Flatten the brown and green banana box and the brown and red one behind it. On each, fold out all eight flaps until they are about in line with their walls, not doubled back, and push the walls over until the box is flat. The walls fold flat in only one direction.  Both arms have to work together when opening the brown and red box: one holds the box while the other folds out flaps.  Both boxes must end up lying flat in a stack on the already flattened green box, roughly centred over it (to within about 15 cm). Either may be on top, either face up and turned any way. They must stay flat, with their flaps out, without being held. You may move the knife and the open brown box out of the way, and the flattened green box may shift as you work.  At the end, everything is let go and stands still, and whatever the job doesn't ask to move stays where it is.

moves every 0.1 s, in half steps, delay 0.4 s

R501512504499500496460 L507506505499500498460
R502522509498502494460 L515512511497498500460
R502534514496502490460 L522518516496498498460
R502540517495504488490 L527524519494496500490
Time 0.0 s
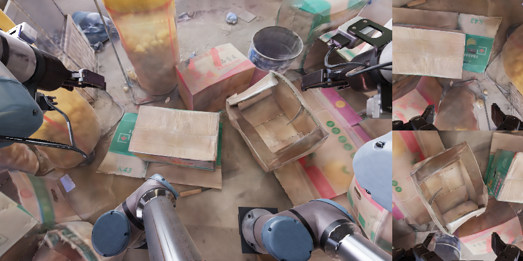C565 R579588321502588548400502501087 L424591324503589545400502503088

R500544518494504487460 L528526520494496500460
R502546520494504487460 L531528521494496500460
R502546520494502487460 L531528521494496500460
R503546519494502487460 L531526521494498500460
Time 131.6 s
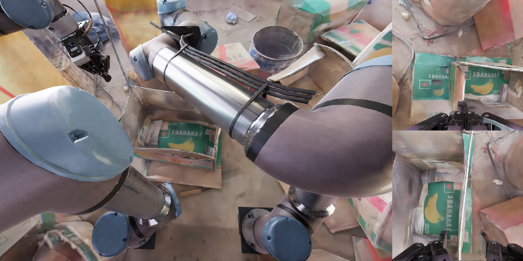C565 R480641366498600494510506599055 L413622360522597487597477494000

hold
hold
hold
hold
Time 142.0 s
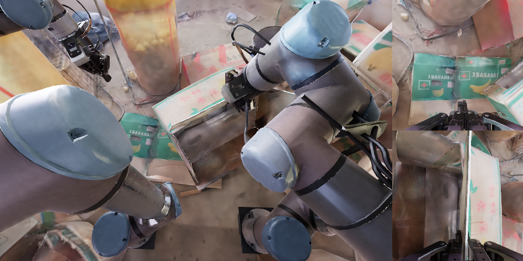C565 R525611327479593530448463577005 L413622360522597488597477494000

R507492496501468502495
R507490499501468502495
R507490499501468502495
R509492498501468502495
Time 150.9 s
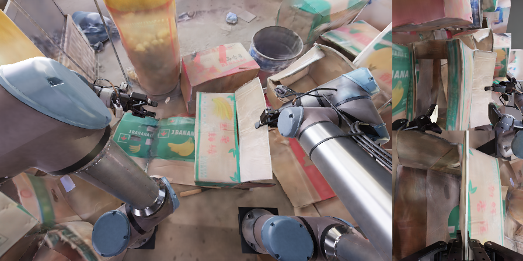C565 R557645320443582503418443505005 L458651341595529491529404501080

L539524484499498474500
L539524484499498474500
L539524484500498473500
L538524483500498473500
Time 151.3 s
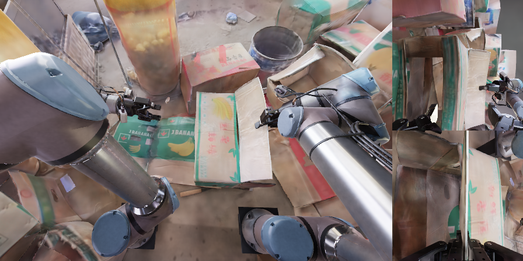C565 R557645320443582503418443505005 L462654339598518491519402502080

L536524484500498476500
L536524484499498474500
L536524484499498474500
L539524484499498474500
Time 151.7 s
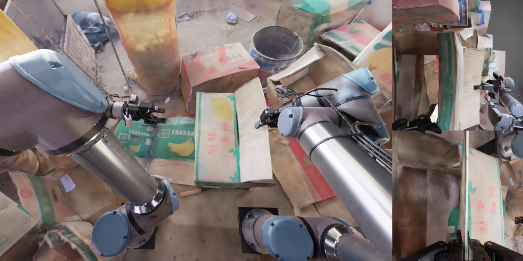C565 R557645320443582503418443505005 L467657337599508492508400502080

L539526484499498474500
L538524486499498474500
L536524484499496474500
L536524484499496474500
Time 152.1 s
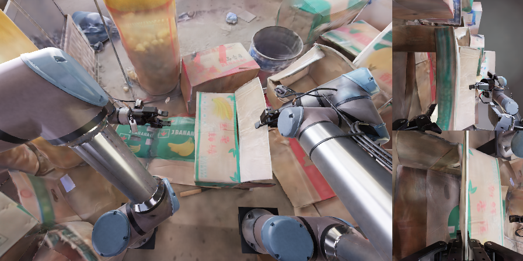C565 R557645320443582503418443505005 L471659335600497493497400502080

L536524484499496474500
L539526484499498474500
L536524484499498474500
L538524486500498476500
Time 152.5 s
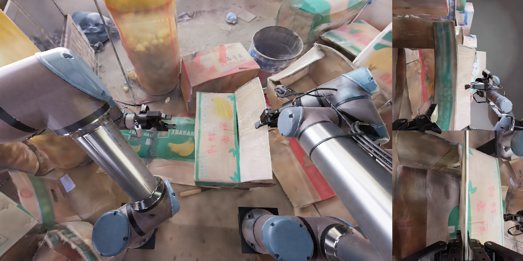C565 R557645320443582503418443505005 L476662333599486494487401503080

L535524485500498476500
L533522487500498476500
L532522488500498479500
L529520488500498479500
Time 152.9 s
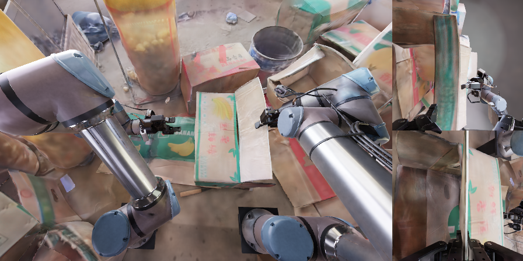C565 R557645320443582503418443505005 L480665331597476495476403503080

L528518489500498482500
L522514492500498484500
L519514491499498487500
L517512493499500487500
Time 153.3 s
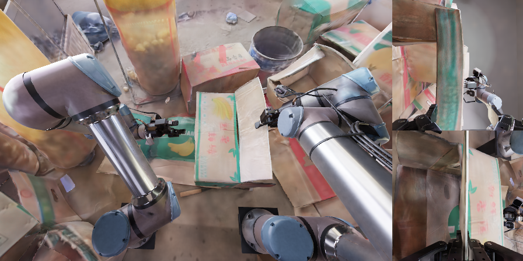C565 R557645320443582503418443505005 L484668330594467496467406503080

L517512493501500489500
L515510492501500489500
L515510492499500490500
L513508494499500490500
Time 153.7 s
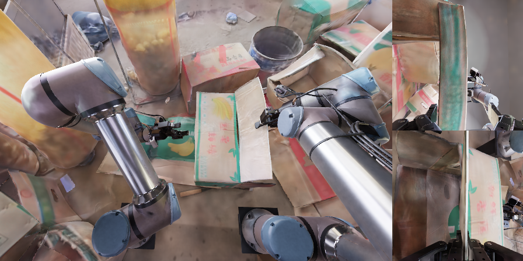C565 R557645320443582503418443505005 L487670329592461496461408503080

L512508495501500492500
L510508496501500492500
L510508496499500493500
L510506496500500494500
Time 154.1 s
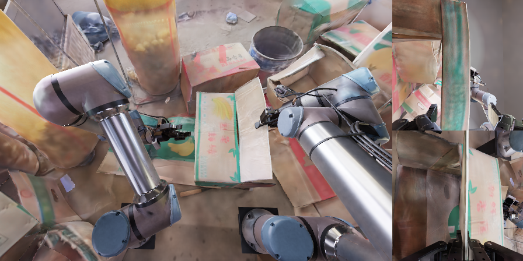C565 R557645320443582503418443505005 L489671328590457496457410503080

L507506496
L507504496500500494500
L507504496
L506504498
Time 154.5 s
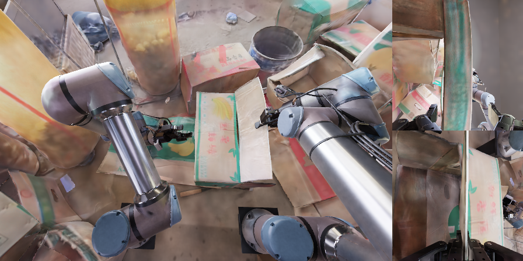C565 R557645320443582503418443505005 L490672327589454496454411503080

L506504498499498496500
L506504498
L506506498500498494500
L507506496
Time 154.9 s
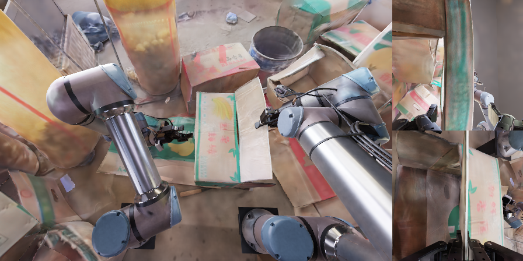C565 R557645320443582503418443505005 L491672327588452496452412502080

L507506496
L507504496500500494500
L506504498
L504502499
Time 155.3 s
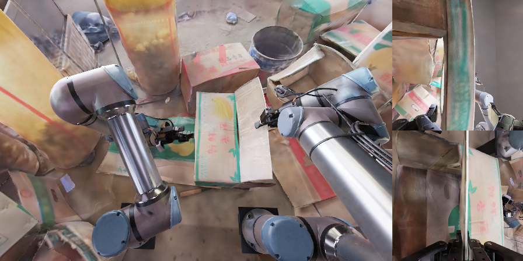C565 R557645320443582503418443505005 L492673326587451497451413502080

hold
hold
hold
hold
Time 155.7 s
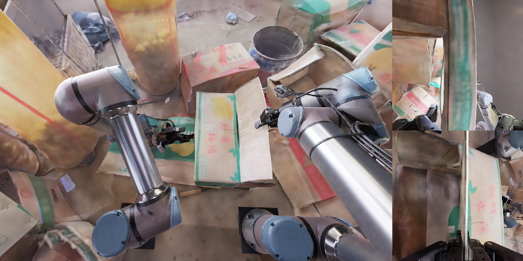C565 R557645320443582503418443505005 L492673326586449497449414502080

hold
hold
hold
L497510497501500492500
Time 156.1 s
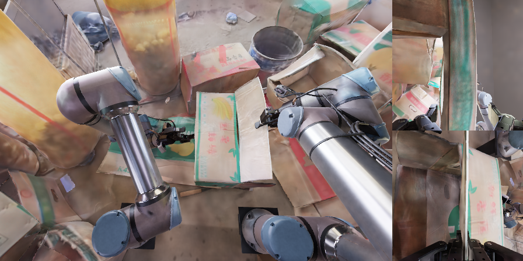C565 R557645320443582503418443505005 L493673326586448497448414502080

L496522493501500483500
L496522493500500482500
L508512493501500486500
L517498495499500490500
L527486495
L500500500500500500500
hold
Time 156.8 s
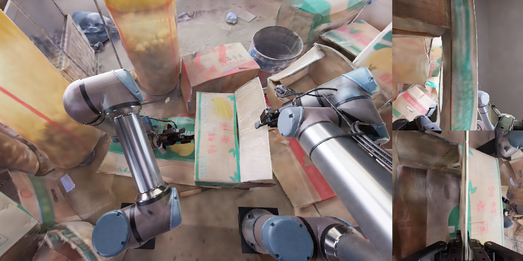C565 R557645320443582503418443505005 L492675326582443497444417502080

L502498499
L494506500
L494506500
L494506500
L494506500
L494506500
L494506502
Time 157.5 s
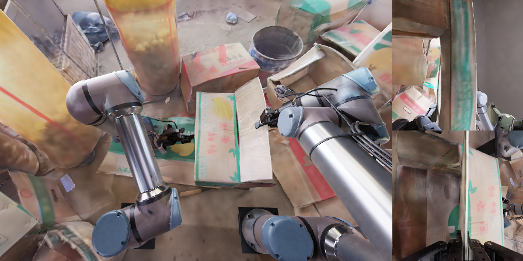C565 R557645320443582503418443505005 L492675326582443498443418502080

L494506502
L504498502
L514492501
L526486499
L534478497501498502500
L533476495
L536474495
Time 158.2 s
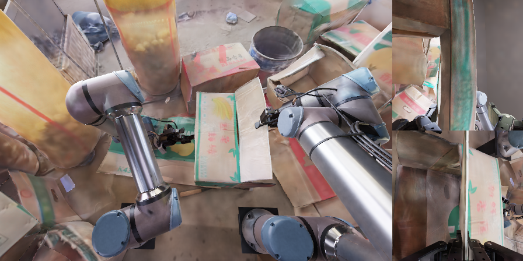C565 R557645320443582503418443505005 L492675326582443497443418502080

L536474495
L539472495503500503500
L539472495
L536474495
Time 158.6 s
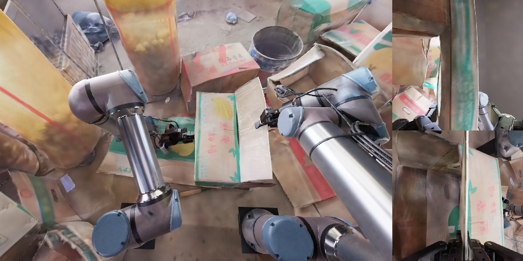C565 R557645320443582503418443505005 L496673325582443498443418501080

L520470498501498502495
L504466499501498502495
L494470500501498502495
L482478500501500502490
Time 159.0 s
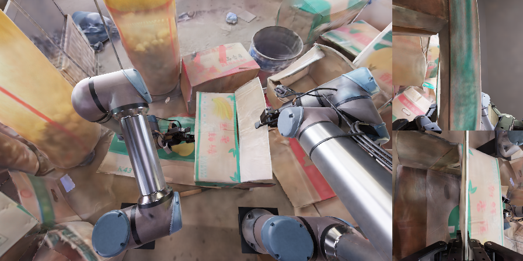C565 R557645320443582503418443505005 L500670325583444497444417501080

L470490502500500500495
L462498502500500500495
L466500501500500500495
L466504501500500500481
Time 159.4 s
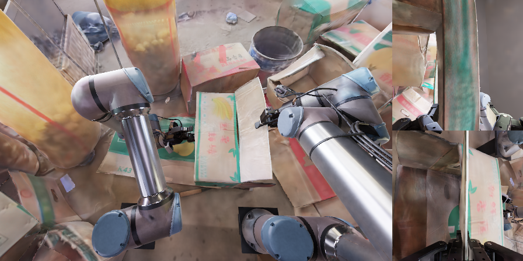C565 R557645320443582503418443505005 L501666325583444498444417500075

L469504501500500500482
L470504499500500500463
L472502501501500502463
L476498500501500502464
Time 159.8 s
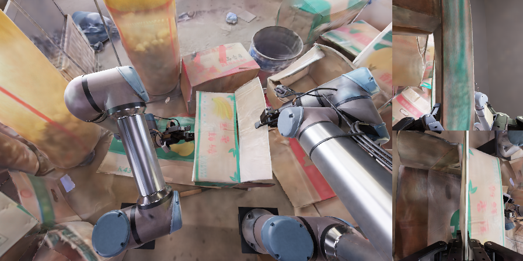C565 R557645320443582503418443505005 L497666325583444498444417500070

L480494502501500502469
L484492500502500517482
L490490501501500531487
L494488500501500547500
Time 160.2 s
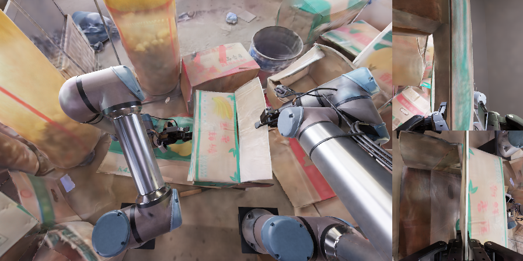C565 R557645320443582503418443505005 L493667325583444498444417500038

L497488500502498557500
L498488501502498562500
L498488504501498565500
L498488504503498567500
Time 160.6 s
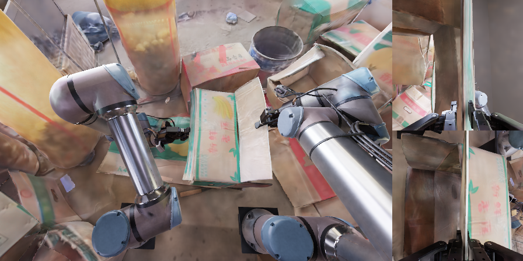C565 R557645320443582503418443505005 L492666325587451497451413500020

L498488504503496567500
L500488503503496567500
L500488503503496567500
L501488504503496567500
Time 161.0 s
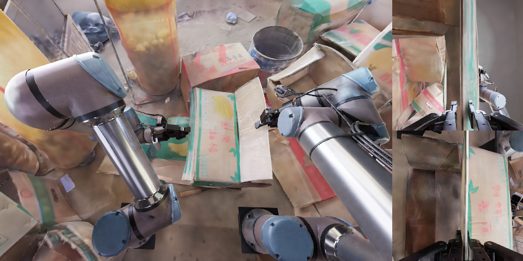C565 R557645320443582503418443505005 L492664324597475496475403500020

L501488504503496567500
L503488503503496567500
L504486502503498567500
L491484502502498551508
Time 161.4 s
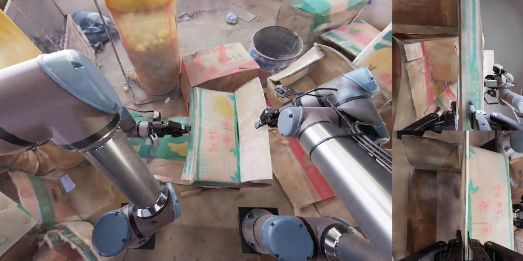C565 R557645320443582503418443505005 L492663324600503497503400498020

L479482503501498534508
L467482502502498520508
L460480503501498510508
L454480503
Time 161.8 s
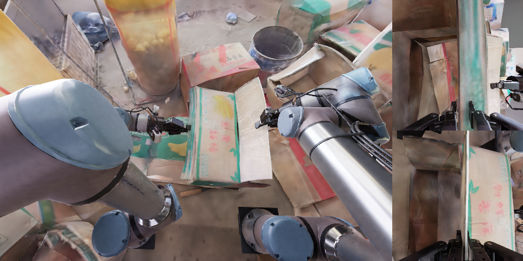C565 R557645320443582503418443505005 L492662325595530497530405497020

L454480503
L453480501
L457482503
L456486499497502503500
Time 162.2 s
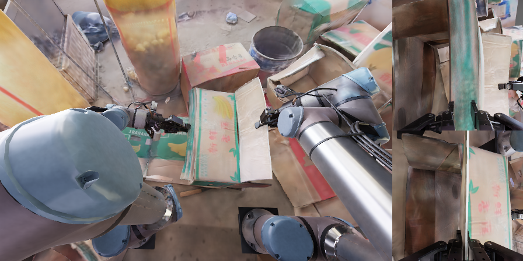C565 R557645320443582503418443505005 L489660325593537498537407498029

L455492497497502505500
L452498494494504508500
L451502492492504509500
L450502491492506509500
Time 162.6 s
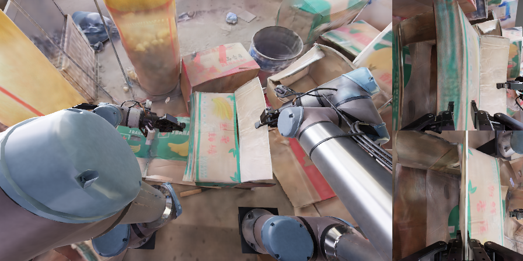C565 R557645320443582503418443505005 L483658325593538498538407498029

L459502493494504508500
L462510490491506511500
L465518488488506513500
L466524485488508516500
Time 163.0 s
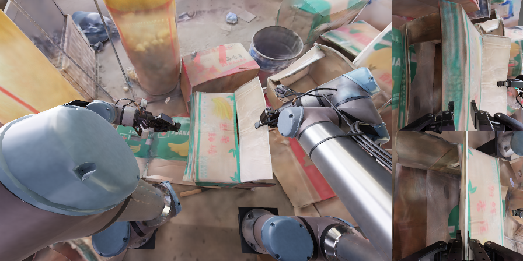C565 R557645320443582503418443505005 L478658324591541495541409499029

L466530485485510519500
L468528485486510517500
L477534486488508513472
L483538486487506509472
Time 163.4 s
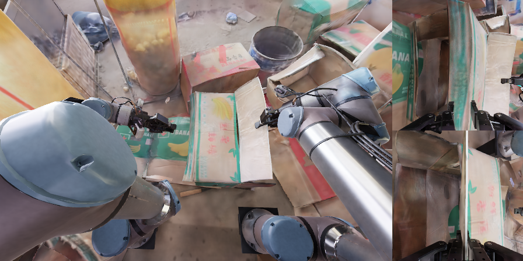C565 R557645320443582503418443505005 L474659323589544491545411502029

L488542486488504505472
L494544487488504505490
L495546486489504502486
L497548484489502502500
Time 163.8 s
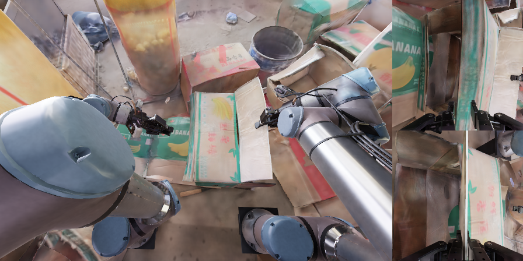C565 R557645320443582503418443505005 L470663321586549485551414505028

L498538489491502502500
L502538490492500499500
L509538492492500497500
L513542494493500495500
